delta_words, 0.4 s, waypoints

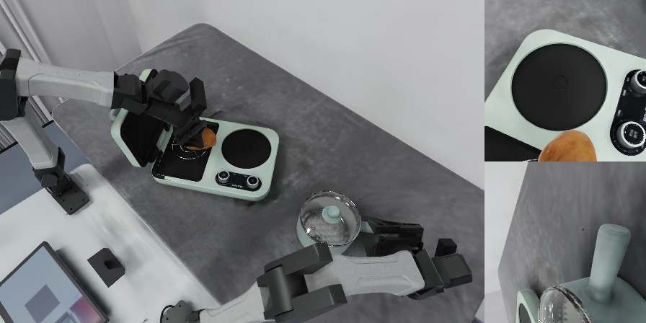R 302 787 334, 3 52 85, 3 85 -52, 61. L -123 769 601, 69 71 12, 17 0 -99, 45. Camera 918, 0 83 56, 100 0 0

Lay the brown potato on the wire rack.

R left 27 up 52 away 15 tipnear 1 ccw 15 tipright 15 open 1 L left 33 down 23 away 31 tipnear 1 ccw 7 tipleft 2 close 45
